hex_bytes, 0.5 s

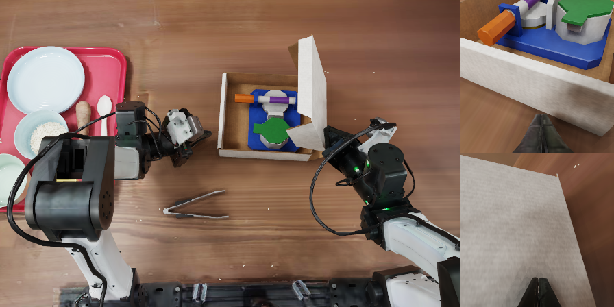R 203 805 289, -33 44 84, 61 78 -17, 0. L -62 872 307, 85 41 34, 37 1 -93, 0. Camera 905, -1 96 29, 100 1 0

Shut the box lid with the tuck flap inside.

7BF9F788E7F87F480DFFF85C839871800800800FFF
